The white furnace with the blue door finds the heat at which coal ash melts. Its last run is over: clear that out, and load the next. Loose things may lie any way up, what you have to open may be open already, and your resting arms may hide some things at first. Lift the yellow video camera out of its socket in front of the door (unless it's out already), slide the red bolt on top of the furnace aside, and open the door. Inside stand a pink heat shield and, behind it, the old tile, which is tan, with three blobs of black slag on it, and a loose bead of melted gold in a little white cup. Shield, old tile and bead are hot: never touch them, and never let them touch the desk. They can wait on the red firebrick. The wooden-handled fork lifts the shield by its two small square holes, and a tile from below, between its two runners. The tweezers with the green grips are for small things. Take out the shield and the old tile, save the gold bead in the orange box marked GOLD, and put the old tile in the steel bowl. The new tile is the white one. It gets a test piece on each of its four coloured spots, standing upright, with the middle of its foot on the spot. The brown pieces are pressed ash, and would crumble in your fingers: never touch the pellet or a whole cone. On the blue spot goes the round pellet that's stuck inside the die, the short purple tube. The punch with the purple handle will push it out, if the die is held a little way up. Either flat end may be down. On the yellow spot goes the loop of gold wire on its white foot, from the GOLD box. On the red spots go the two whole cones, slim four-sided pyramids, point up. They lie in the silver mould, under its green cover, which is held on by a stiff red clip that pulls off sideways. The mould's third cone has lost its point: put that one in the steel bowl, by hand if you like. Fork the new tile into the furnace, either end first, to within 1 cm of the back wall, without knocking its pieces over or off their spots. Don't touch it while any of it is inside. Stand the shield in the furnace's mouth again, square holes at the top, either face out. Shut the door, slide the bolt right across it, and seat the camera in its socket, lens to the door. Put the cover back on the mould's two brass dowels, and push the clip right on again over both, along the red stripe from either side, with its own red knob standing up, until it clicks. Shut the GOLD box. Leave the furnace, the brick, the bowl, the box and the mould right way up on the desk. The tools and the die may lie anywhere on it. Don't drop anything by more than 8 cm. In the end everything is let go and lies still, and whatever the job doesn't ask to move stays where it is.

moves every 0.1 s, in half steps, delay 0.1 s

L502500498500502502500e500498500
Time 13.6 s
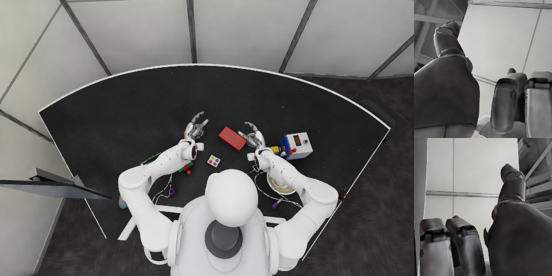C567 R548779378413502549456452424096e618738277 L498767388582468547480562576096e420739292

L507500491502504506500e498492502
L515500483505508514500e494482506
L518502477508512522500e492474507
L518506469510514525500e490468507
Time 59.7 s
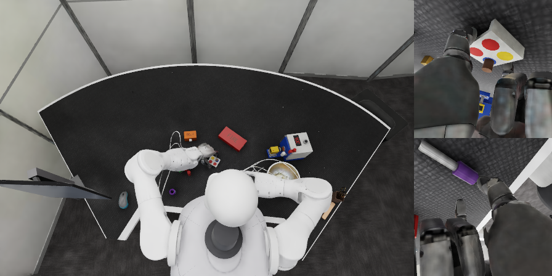C567 R513811300490599497588507453035e614737282 L507823345522597487549500587053e435718306

L500500500500500500494
L502500500500500500494
L500500500500500500494
L500488500500500500504
L500476500
L498472502
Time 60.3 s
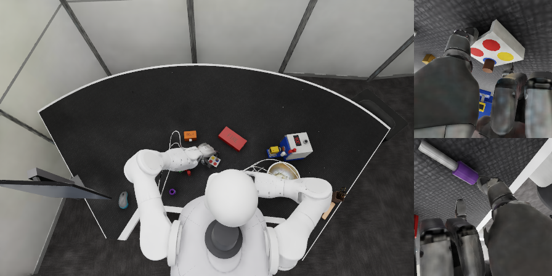C567 R513811300490599497588507453035e614737282 L507821345522597487549500587052e434717306

L500472502
L500476502
L500486500
L498496500
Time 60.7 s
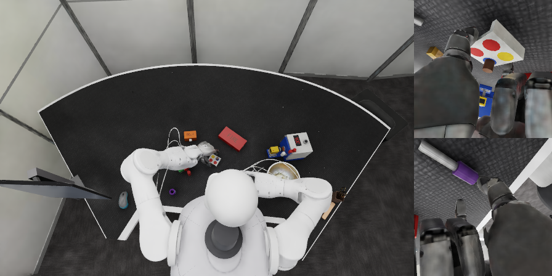C567 R513811300490599497588507453035e614737282 L507816345522597487549500587052e433713306

hold
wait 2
L497502512500490500500e502502500
L485504543500466500500e504504502
L469506572502442500500e506506502
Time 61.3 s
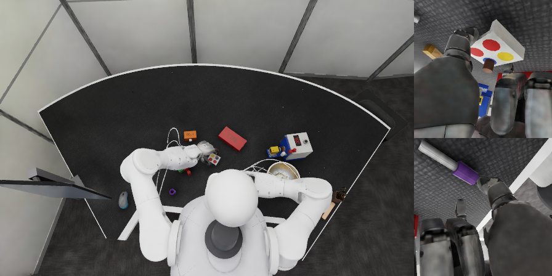C567 R513811300490599497588507453035e614737282 L506816348523597489542500591052e432713306

L454508580500432500500e506506502
L448510564498438500500e506506502
L463508539498458502500e504504502
L485504513500484502500e502502500
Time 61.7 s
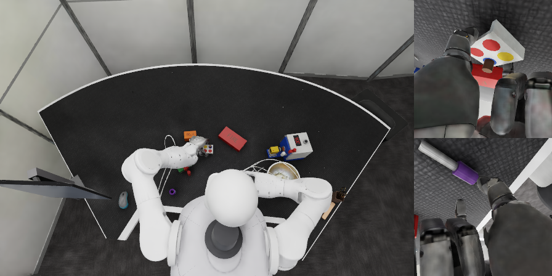C567 R513811300490599497588507453035e614737282 L497818362525597500499500600052e433714306

hold
hold
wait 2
L500506500
L500512500
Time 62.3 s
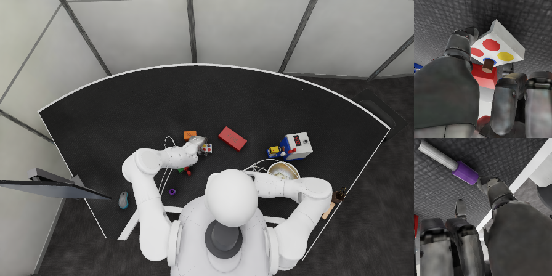C567 R513811300490599497588507453035e614737282 L496818363525597501495500600052e434714306

L500516500
L500518500
L502518500
L502518500
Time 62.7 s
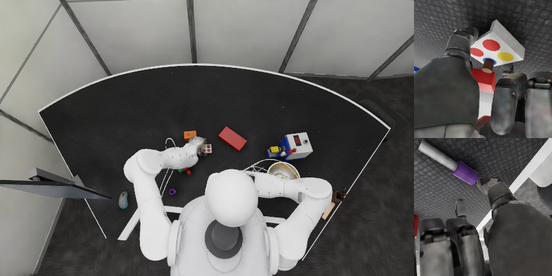C567 R513811300490599497588507453035e614737282 L496822363525597501494500600052e435716306

L502510498
hold
L500500500
hold
